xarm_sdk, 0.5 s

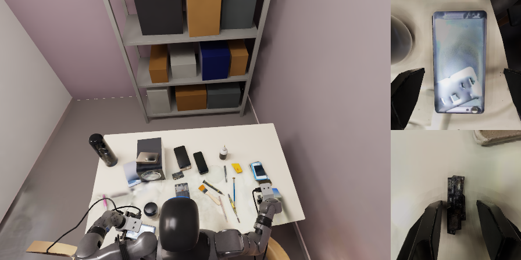R 218 -369 12, 45 4 -89, 7 -100 -1, 33. L 112 242 72, -12 -35 -93, -96 28 2, 77. Camera -107 -44 1135, 57 -1 -82, -6 -100 -3
right.set_servo_cartesian([217.6, -368.6, 12.5, -179.5, -26.7, 3.8])
right.set_gripper_position(346)
left.set_servo_cartesian([111.7, 242.1, 71.7, 178.7, -21.8, -105.6])
left.set_gripper_position(805)

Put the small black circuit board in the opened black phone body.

right.set_servo_cartesian([218.3, -366.9, 9.4, -179.0, -26.9, 3.4])
right.set_gripper_position(0)
left.set_servo_cartesian([111.5, 242.2, 71.7, 178.8, -21.8, -105.7])
left.set_gripper_position(814)
